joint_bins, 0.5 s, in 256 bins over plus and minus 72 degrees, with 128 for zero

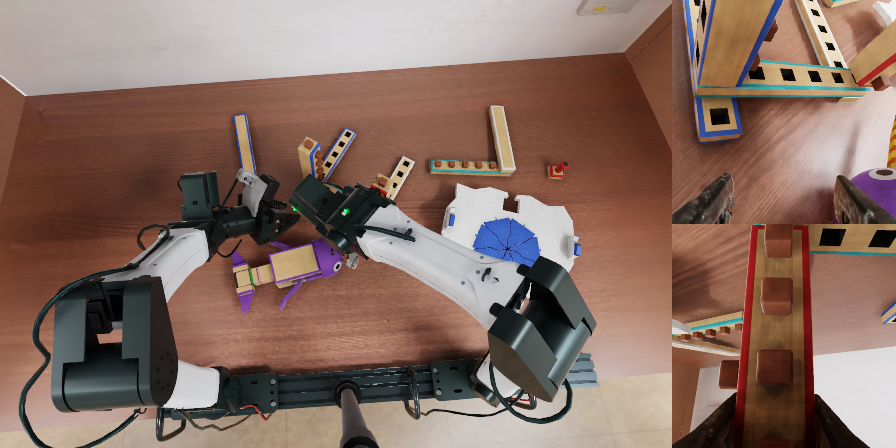R joints 45 105 78 -54 45 -104, 338 -67 140, 58 -41 -70, 56 83 -2, 31. L joints 0 98 45 -4 53 22, 346 115 82, 32 -80 -51, -71 -56 44, 46. Camera 72 31 786, 32 -2 -95, -7 -100 0

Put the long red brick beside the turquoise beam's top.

127 127 122 132 117 127 0 128 128 128 128 128 128 123
